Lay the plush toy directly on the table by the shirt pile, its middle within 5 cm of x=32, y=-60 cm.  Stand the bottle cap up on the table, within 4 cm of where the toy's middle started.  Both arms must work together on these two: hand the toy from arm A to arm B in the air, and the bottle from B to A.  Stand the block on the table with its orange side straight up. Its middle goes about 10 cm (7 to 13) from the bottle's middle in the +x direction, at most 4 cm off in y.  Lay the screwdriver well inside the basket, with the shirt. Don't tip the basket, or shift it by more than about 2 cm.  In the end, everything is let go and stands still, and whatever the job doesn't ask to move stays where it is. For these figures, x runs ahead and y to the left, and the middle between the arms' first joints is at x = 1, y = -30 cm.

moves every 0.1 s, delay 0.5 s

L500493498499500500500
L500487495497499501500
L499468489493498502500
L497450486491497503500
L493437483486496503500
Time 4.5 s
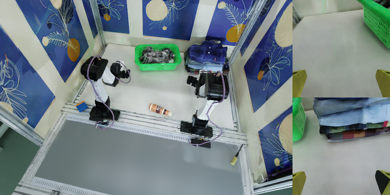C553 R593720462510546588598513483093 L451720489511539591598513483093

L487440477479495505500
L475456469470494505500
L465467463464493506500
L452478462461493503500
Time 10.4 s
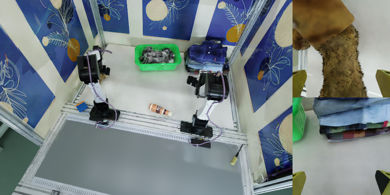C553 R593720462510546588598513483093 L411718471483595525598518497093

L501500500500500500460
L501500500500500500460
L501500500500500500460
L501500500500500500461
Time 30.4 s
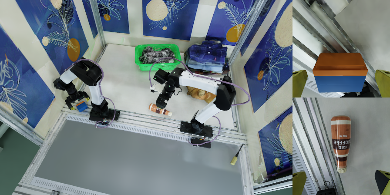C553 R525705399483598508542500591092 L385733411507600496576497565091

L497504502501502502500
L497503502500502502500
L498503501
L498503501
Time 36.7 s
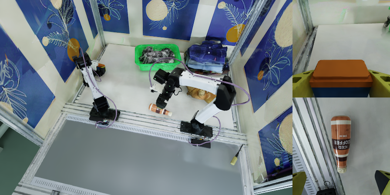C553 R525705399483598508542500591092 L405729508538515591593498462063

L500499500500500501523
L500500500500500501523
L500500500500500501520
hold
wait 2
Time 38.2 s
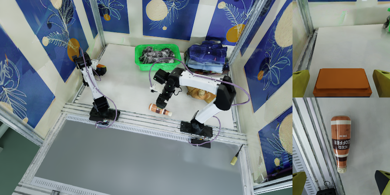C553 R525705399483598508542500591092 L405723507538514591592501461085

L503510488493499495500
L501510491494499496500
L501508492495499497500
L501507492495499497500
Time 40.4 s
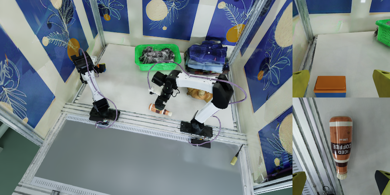C553 R523714400486599506541500591092 L407711499538516591592499462085

R491521503502499503500
R494523501
R496522500
R496518500
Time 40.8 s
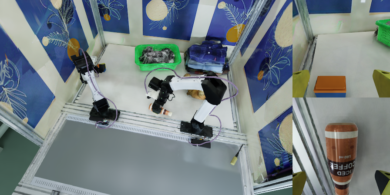C553 R519725402486599506540500592092 L407711499538516591592499462085

R496515499
R498515499
R499516498
R500516497
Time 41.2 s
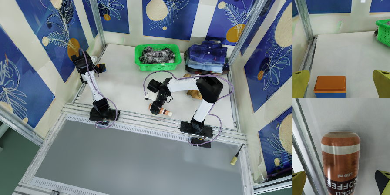C553 R517731403484599507540500592092 L407711499538516591592499462085

R501514497
R501511497
R502509497
R502508496
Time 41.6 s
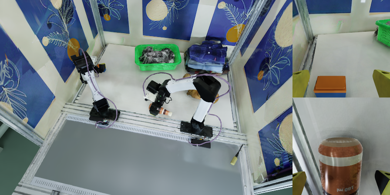C553 R515733404483598507540500592092 L407711499538516591592499462085

R503508496
R503508496
R503508496
R503507496
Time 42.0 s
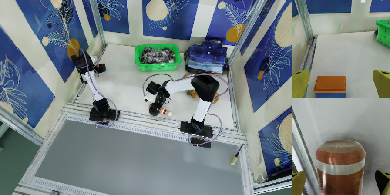C553 R515735404483598508540500592092 L407711499538516591592499462085

R501503498
R500501499
hold
hold
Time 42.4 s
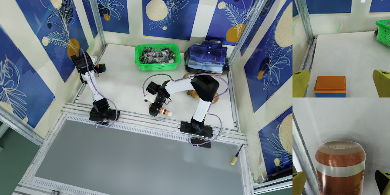C553 R515736404483598507540500592092 L407711499538516591592499462085

hold
hold
R501500500500500500460
R501500500500500500460
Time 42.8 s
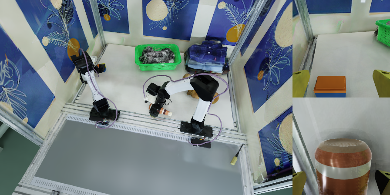C553 R515737403483598507539500592092 L407711499538516591592499462085

R500500500500500500460
R500499500500500500460
R500500500500500500460
R500499500500500500460
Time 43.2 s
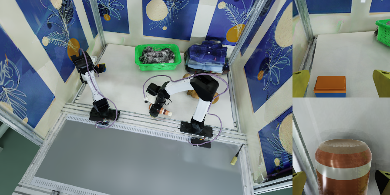C553 R516737403484598507539500592073 L407711499538516591592499462085

R500499500500500500460
R500493500 L506498499500503502500
R500486500499501501490 L513495497500505504500
R500472501497508504490 L532489492500510509500
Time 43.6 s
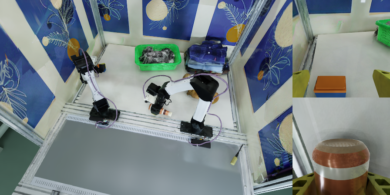C553 R516737403484598507539500592052 L407711499538516591592499462085

R498457503495515507490 L550487487499516514500
R496445507491527512490 L567486482498522518500
R491437513489536518490 L573488477498524521500
R490438519486543521490 L574493471498525523500
R490441520483546523490 L572497466497525524500
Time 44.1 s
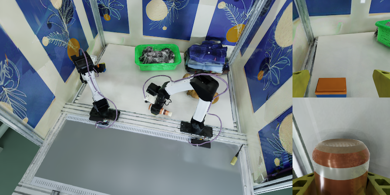C553 R516737403484598507540500592052 L408709499538515591592502461085

R489443525479548524490 L569498462499526525491
R487442530478548525490 L566495460501526527491
R484440540478547527490 L562489458504527527489
R482440546478546528490 L560484456507528528493
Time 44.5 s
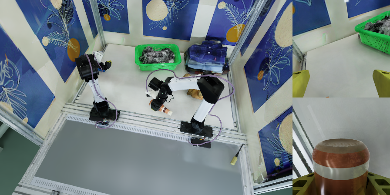C553 R516724406476597504563512577052 L430695494554518582577527443085

R481444553477544528490 L554484452509528527492
R480449557475541528490 L551485449510528526495
R479454563474538528490 L546486445511529525500
R479453567476536529490 L543484444513530525500
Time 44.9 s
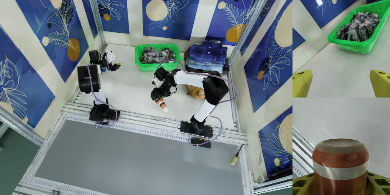C553 R516713416461592502587536535052 L452689482569529567550548428074

R478453567479532528490 L538482441515532524500
R478453566482528527490 L535481439517533523500
R480457552488520524490 L530483440517532521500
R483461540492515521490 L527484441518532519500
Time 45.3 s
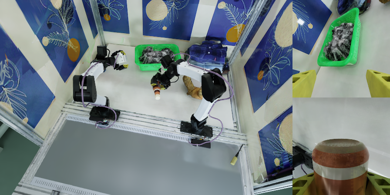C553 R513704433445583505582555485052 L470680468578538550513568428066

R487465523497508516490 L517490454514525516500
R488467516500504513490 L510494466510519513500
R489468513503501512490 L503500481505511509500
R491469512504500511490 L501502488501506507500
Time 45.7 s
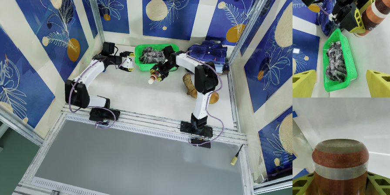C553 R510699453434575508561560448052 L484671450583545531476581446066

R491470512505500510490 L500503493499504505500
R492471512505500510490 L501501494499503504500
R493474510505500508490 L502499494499503503500
R495482506504499506490 L502498495499503502500
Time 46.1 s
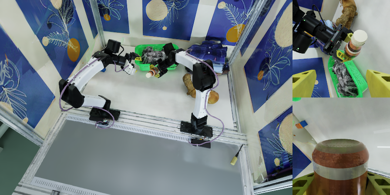C553 R509697456431572508554559440052 L489667440584551520457584466066

R497490502502499503490 L502499496498503502500
R498495500 L501503498498502501500
R500498500 L501503498
L501503498
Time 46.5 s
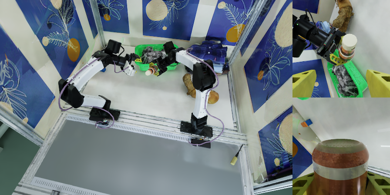C553 R507693458427568511550563441052 L489668439582553520455583467066

L501502498
L501501498
L501501498
L501501498
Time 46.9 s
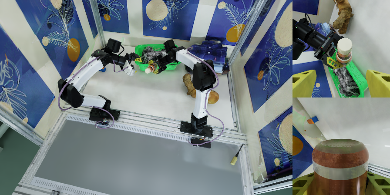C553 R506690459425565511549565442052 L488666438582554519453582468066

L501501498
hold
hold
hold
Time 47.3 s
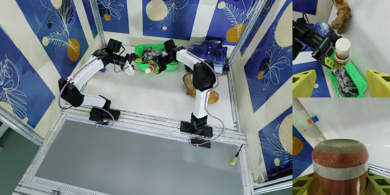C553 R506690459425565511549565442052 L489667438582555518453582467066

L505505501
L511509503
L522516507
L528518514
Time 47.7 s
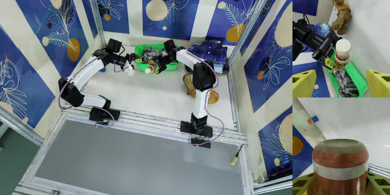C553 R506690459425565511549565442052 L489667438582554517453582467066

L527516518502495500500
L524512522502493499500
L520508521503492499500
L517503519504493498500
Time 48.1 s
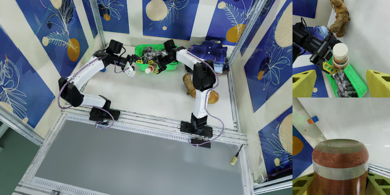C553 R506690459425565511549565442052 L492670436583555513451581468066

L515503517504493498500
L512504516503493498500
L510504515503494499500
L508501514502494499500
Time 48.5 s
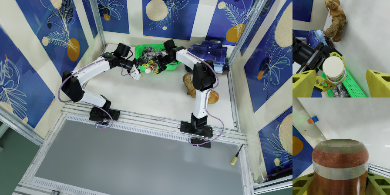C553 R506690459425565511549565442052 L499677437582557511449580467066

L508501514502494499500
L508501513502494499500
L509502513502494499500
L507502512502494499500
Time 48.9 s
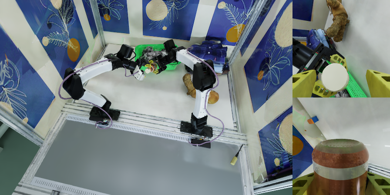C553 R506690459425565511549565442052 L503679439582556512450580468066

L505501512502494499500
L503500511502495499500
L502499511502495499500
L502500511502495499500
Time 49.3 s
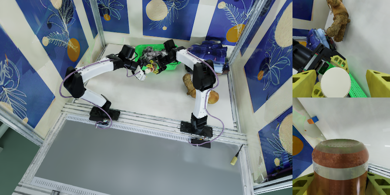C553 R506690459425565511549565442052 L505679439582556512450581468066

L502500510502495500500
L501500509501496500500
L501500506501497500500
L501499504
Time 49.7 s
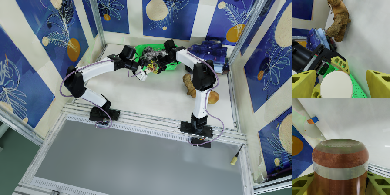C553 R506690459425566511549565442052 L506680440582555513451581468066

L500499502
hold
hold
hold
